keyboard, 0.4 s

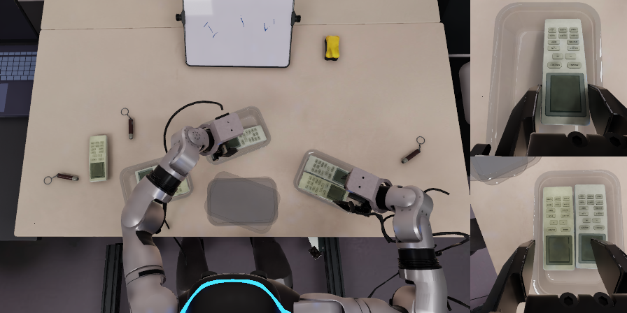R 233 772 80, -55 80 22, 39 1 92, 53. L -23 801 207, 53 82 20, 36 0 -93, 43. Camera 846, -2 98 21, 100 2 0

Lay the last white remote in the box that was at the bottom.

R> x31 L> d1 r1 w1 z13
